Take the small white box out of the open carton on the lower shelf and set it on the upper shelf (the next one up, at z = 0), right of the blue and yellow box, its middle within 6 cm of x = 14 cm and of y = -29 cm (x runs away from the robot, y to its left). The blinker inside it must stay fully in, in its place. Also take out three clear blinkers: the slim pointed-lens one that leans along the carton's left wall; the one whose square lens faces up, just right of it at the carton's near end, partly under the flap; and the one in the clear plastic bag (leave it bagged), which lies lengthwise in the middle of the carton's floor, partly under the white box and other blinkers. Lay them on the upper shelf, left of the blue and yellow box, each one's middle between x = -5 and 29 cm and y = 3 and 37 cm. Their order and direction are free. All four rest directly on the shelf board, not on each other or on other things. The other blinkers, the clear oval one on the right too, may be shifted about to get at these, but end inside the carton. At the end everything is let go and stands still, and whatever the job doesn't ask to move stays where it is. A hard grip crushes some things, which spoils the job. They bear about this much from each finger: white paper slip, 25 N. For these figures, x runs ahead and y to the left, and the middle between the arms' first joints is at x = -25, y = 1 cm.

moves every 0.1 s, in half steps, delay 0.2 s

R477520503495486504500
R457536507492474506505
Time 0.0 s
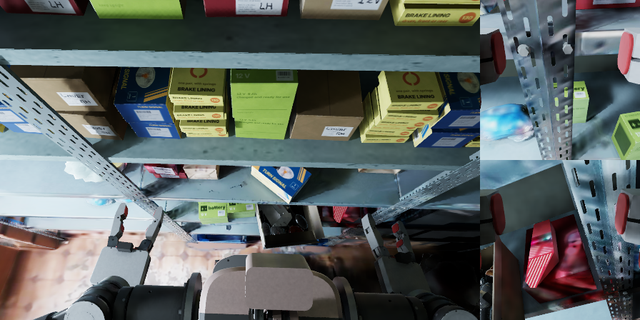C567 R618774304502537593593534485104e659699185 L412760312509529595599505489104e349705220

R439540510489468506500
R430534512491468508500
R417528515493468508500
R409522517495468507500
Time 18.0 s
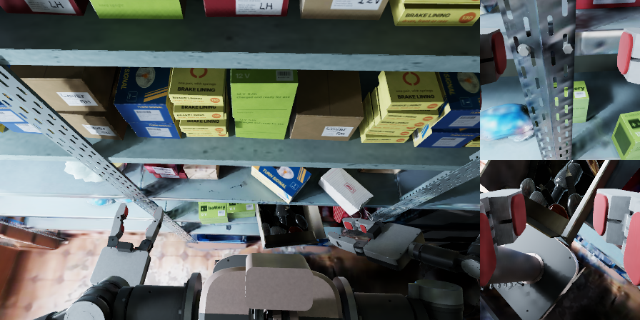C567 R578784299447577535577526559063e669736230 L412760312509529595599505489106e349705220

R415558512493504503515
R413556516496506501500
R418554525497508497507
R418558525496508495513
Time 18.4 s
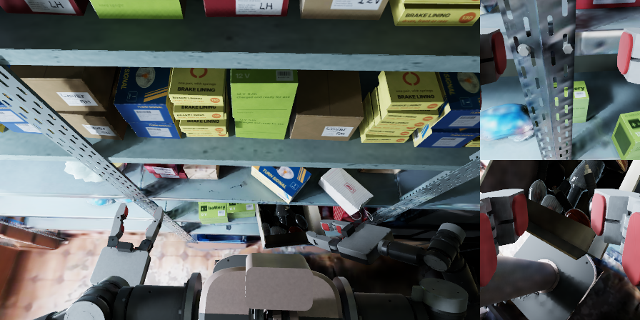C567 R559799302447578534579531553066e655753245 L412760312509529595599505489106e349705220

R422556534497510493507
R425558537496512488511
R438552547496516485507
R447552553495520481511
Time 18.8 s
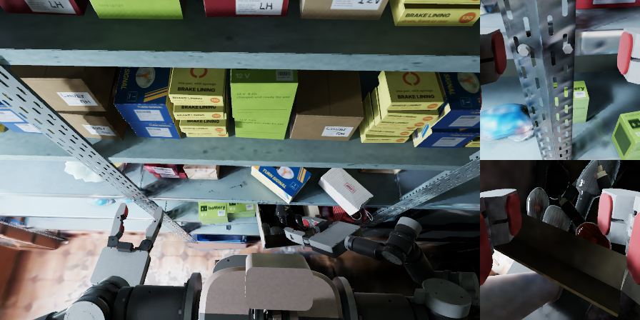C567 R545811309455582535585527545073e637762258 L412760312509529595599505489106e349705220

R466540553497520480507e388502549
R480536549497520480510
R494532546496520483500
R502528544496520483509
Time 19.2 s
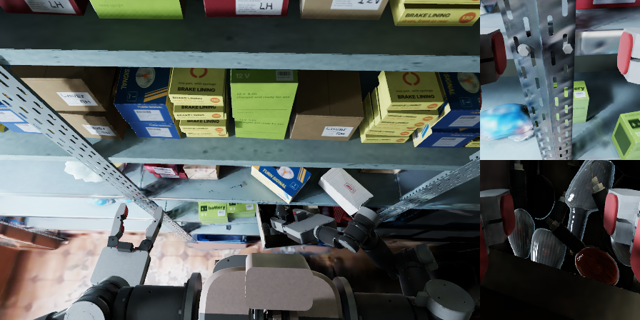C567 R539821321474589538594515530083e615764269 L412760312509529595599505489106e349705220

R502514524498512488505
R495502504
R497500500500500500505
hold
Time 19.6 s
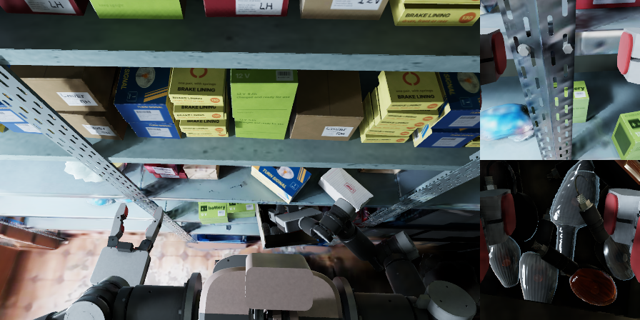C567 R539824327485591539597507521094e605761273 L412760312509529595599505489106e349705220

hold
R500500500500500500506
hold
hold
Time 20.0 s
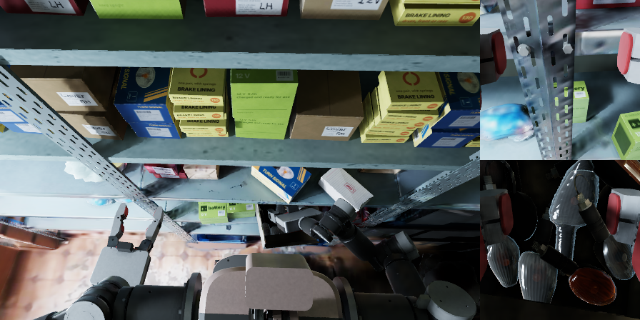C567 R539824327485591539597507521088e605761273 L412760312509529595599505489106e349705220

R500500500500500500505
hold
hold
R500500500500500500505
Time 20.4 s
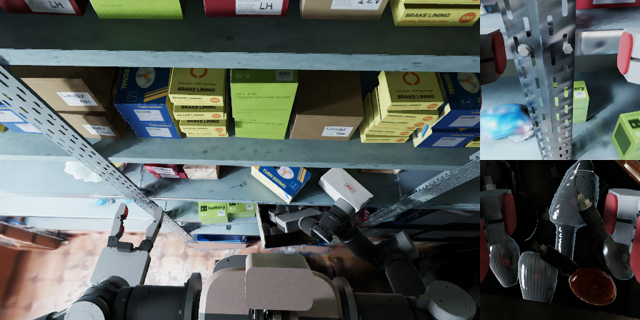C567 R539824327485591539597507521090e605761273 L412760312509529595599505489106e349705220

hold
hold
hold
hold
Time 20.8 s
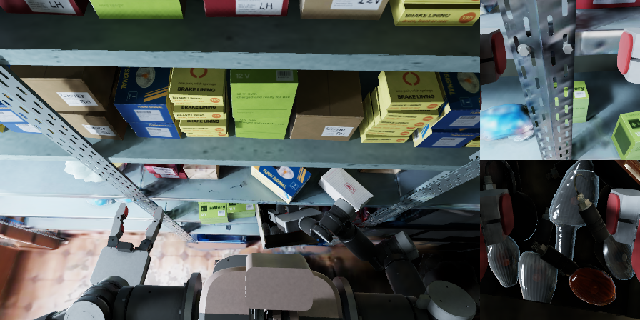C567 R539824327485591539597507521092e605761273 L412760312509529595599505489106e349705220

R500500500500500500505
hold
hold
R500500500500500500507
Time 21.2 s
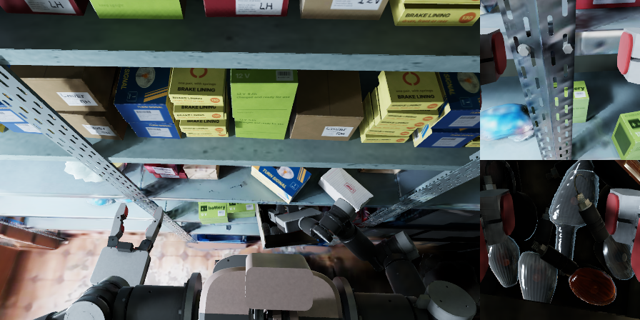C567 R539824327485591539597507521086e605761273 L412760312509529595599505489106e349705220

hold
hold
R500500500500500500507
hold
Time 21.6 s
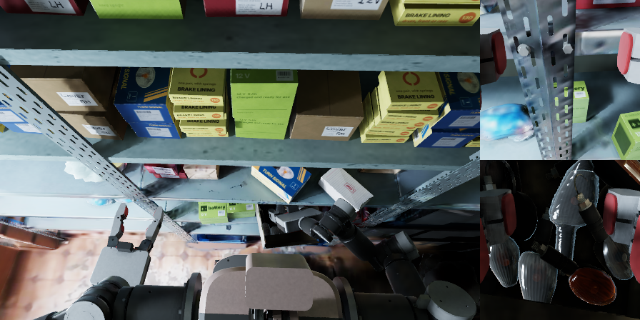C567 R539824327485591539597507521093e605761273 L412760312509529595599505489106e349705220

hold
R500500500500500500505
hold
hold
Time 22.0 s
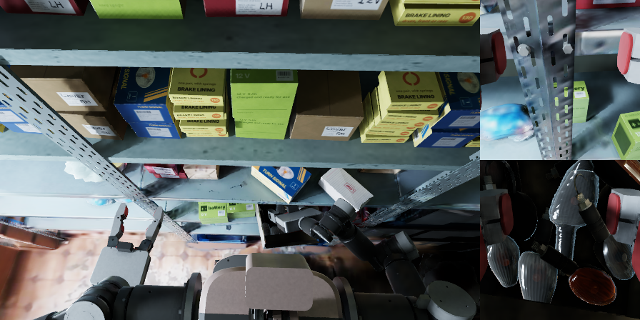C567 R539824327485591539597507521087e605761273 L412760312509529595599505489106e349705220

hold
hold
hold
hold
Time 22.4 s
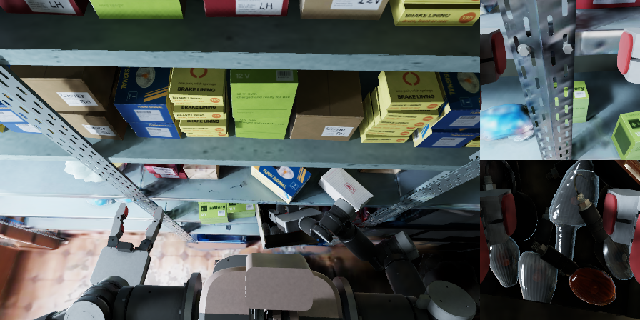C567 R539824327485591539597507521092e605761273 L412760312509529595599505489106e349705220

hold
R500500500500500500505
hold
hold
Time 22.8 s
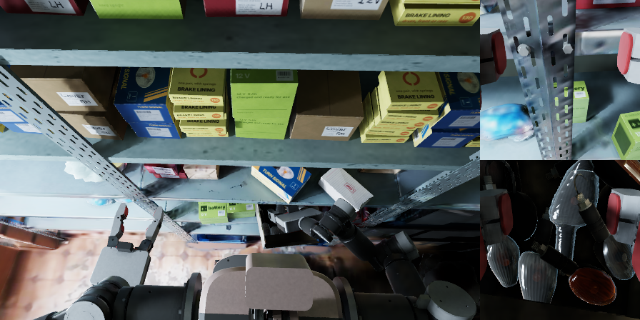C567 R539824327485591539597507521090e605761273 L412760312509529595599505489106e349705220

R500500500500500500506
hold
hold
R500500500500500500508
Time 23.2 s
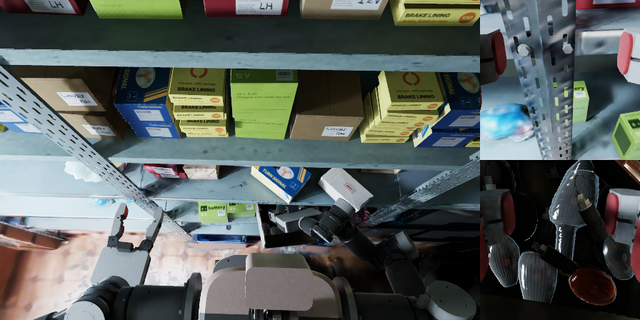C567 R539824327485591539597507521086e605761273 L412760312509529595599505489106e349705220

hold
hold
R500500500500500500505
hold
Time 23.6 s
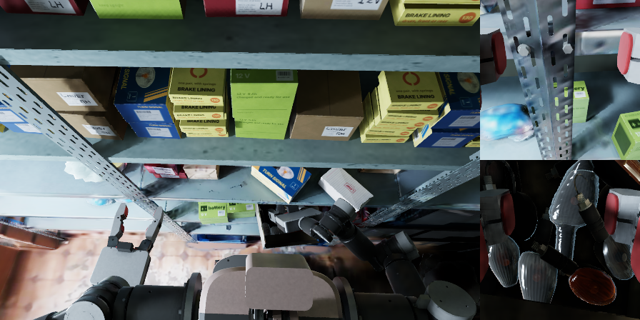C567 R539824327485591539597507521093e605761273 L412760312509529595599505489106e349705220

hold
hold
hold
hold
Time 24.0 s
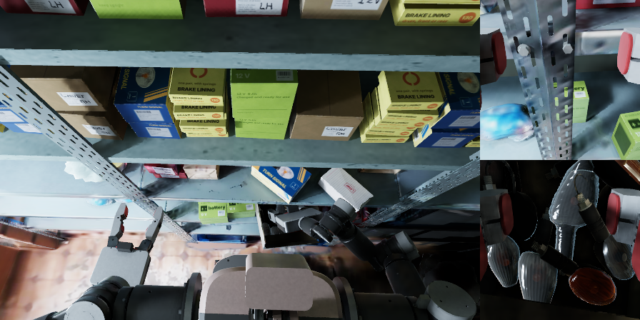C567 R539824327485591539597507521088e605761273 L412760312509529595599505489106e349705220

hold
hold
R500500500500500500505
hold
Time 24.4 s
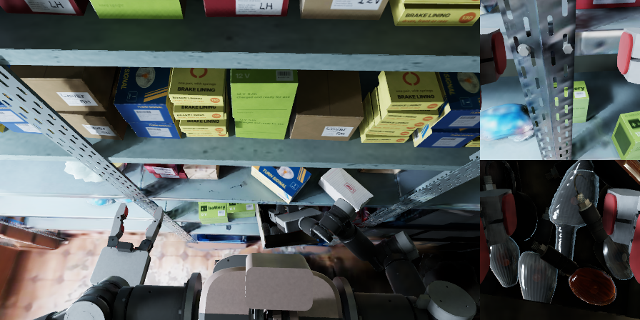C567 R539824327485591539597507521094e605761273 L412760312509529595599505489106e349705220

hold
R500500500500500500506
hold
hold
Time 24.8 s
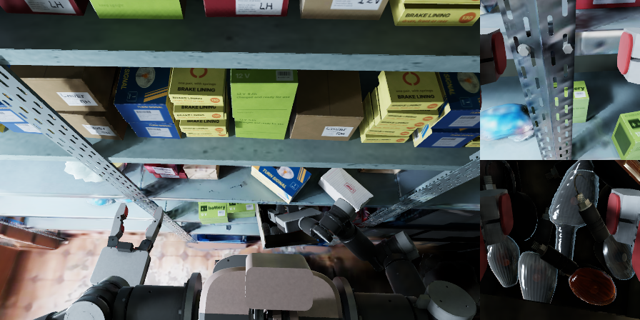C567 R539824327485591539597507521090e605761273 L412760312509529595599505489106e349705220

R500500500500500500506
hold
hold
R500500500500500500507
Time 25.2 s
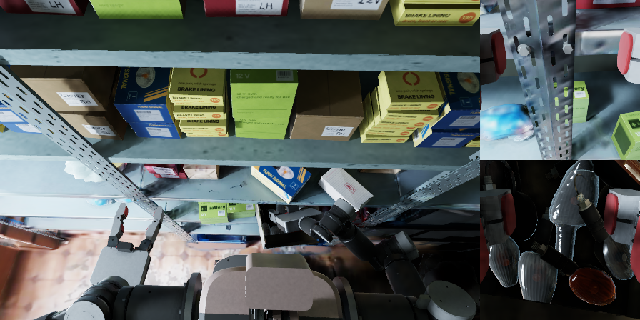C567 R539824327485591539597507521087e605761273 L412760312509529595599505489106e349705220

hold
hold
hold
hold
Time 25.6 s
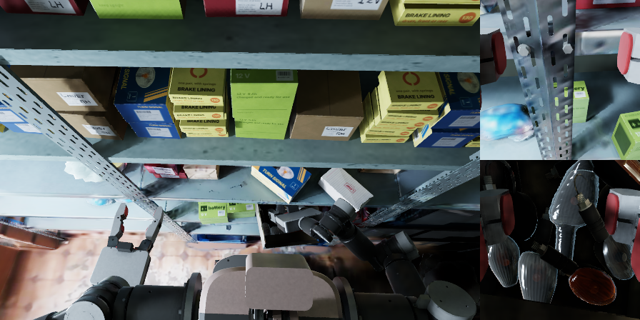C567 R539824327485591539597507521093e605761273 L412760312509529595599505489106e349705220

hold
hold
hold
R500500500500500500505
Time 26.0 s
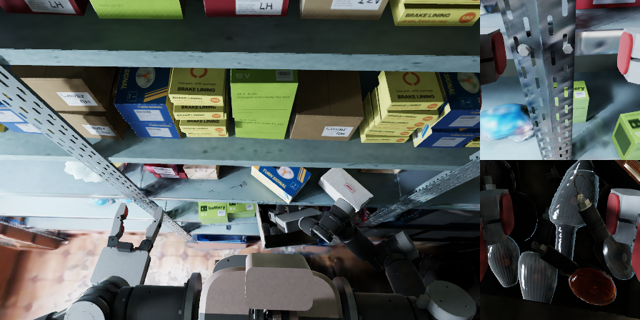C567 R539824327485591539597507521086e605761273 L412760312509529595599505489106e349705220

hold
hold
R500500500500500500506
hold
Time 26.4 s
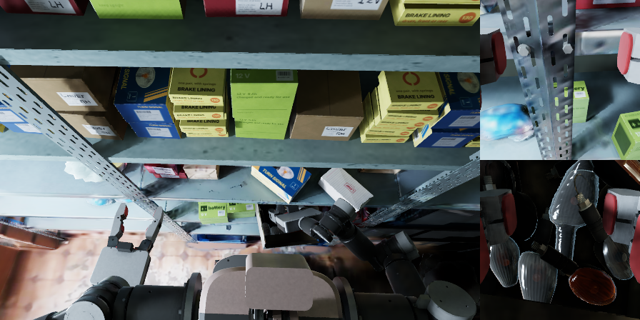C567 R539824327485591539597507521093e605761273 L412760312509529595599505489106e349705220

hold
R501500502500500500507
hold
hold
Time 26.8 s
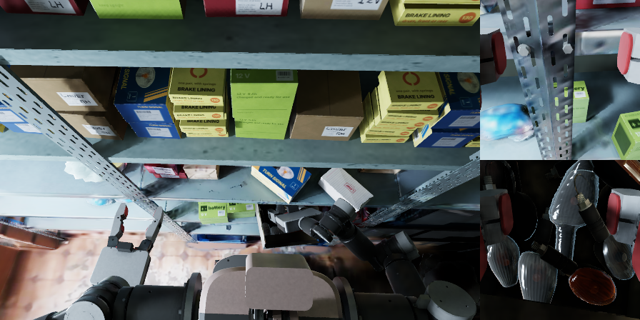C567 R539824327485591539597507521089e605761273 L412760312509529595599505489106e349705220

R500500500500500500506
hold
hold
R500500500500500500505
